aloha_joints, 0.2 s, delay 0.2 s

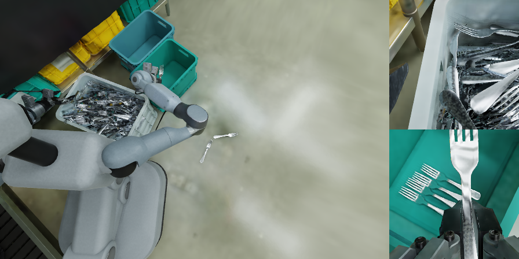R joints -3 40 -45 105 122 -25 71, 551 -216 338, 49 -8 -87, -11 -99 3, 9. L joints 105 -46 -57 -126 -45 36 7, 415 339 374, 78 -20 -60, -24 -97 1, 101. Camera -36 -482 1365, 25 1 -97, 5 -100 0
[1.831, -0.807, -0.992, -2.192, -0.793, 0.634, 0.125, 1.00, -0.055, 0.697, -0.779, 1.839, 2.138, -0.429, 1.239, 0.09]

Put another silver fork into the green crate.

[1.831, -0.807, -0.992, -2.192, -0.793, 0.634, 0.125, 1.00, 0.020, 0.828, -0.967, 1.584, 1.758, -0.666, 0.813, 0.00]
